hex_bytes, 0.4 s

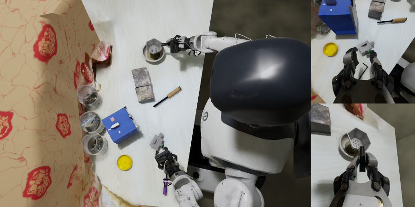R 72 1083 667, -85 46 25, -3 -52 86, 17. L 31 1074 57, -43 53 73, 86 0 50, 35. Camera 1206, 0 96 27, 100 0 0

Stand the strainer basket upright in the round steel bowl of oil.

7FF7EE80A7ED8117DCFFF800800800800800800B43
